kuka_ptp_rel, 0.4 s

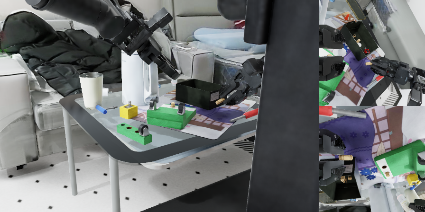R joints -23 -66 101 -132 14 51 -24, 223 -181 55, 64 31 -70, 72 7 69, 13. L joints -42 59 -82 -119 8 7 -28, 290 1 161, 5 -78 -62, -90 23 -36, 15. Camera -527 573 387, 80 -50 -33, -53 -85 0

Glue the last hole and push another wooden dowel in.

R: PTP_REL {A1 -17.60, A2 6.77, A3 30.72, A4 7.66, A5 49.54, A6 12.79, A7 33.47}
R: GRIP(0.0)
L: PTP_REL {A1 0.42, A2 1.67, A3 -0.07, A4 -1.37, A5 -1.72, A6 -1.21, A7 1.87}
L: GRIP(0.0)
